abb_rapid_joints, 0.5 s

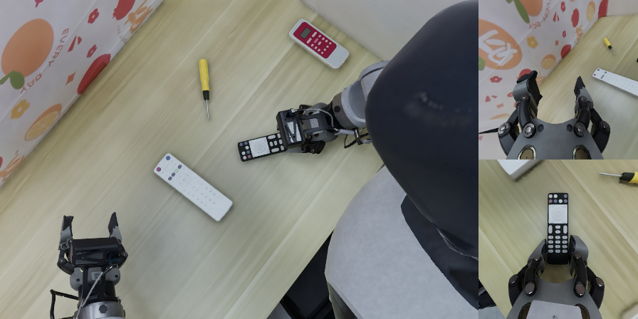R joints -99 -67 73 -111 -79 -36 41, 304 -76 20, 36 60 -71, 86 -51 0, 41. L joints 108 -58 -106 -108 84 -36 9, 416 305 209, 82 -52 -22, -57 -73 -38, 66. Camera 151 215 1206, 16 -16 -97, -71 -71 0
T_ROB_R: MoveAbsJ [-99.4,-67.3,73.2,-110.6,-78.6,-35.6,41.3], vmax, fine, tool0;
T_ROB_R: g_MoveTo 41.3;
T_ROB_L: MoveAbsJ [107.9,-57.8,-105.6,-108.3,84.0,-35.8,8.5], vmax, fine, tool0;
T_ROB_L: g_MoveTo 65.8;

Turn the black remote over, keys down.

T_ROB_R: MoveAbsJ [-98.7,-67.8,76.0,-111.9,-67.4,-37.1,48.2], vmax, fine, tool0;
T_ROB_R: g_MoveTo 21.8;
T_ROB_L: MoveAbsJ [106.5,-53.1,-100.2,-99.3,100.2,-29.8,35.0], vmax, fine, tool0;
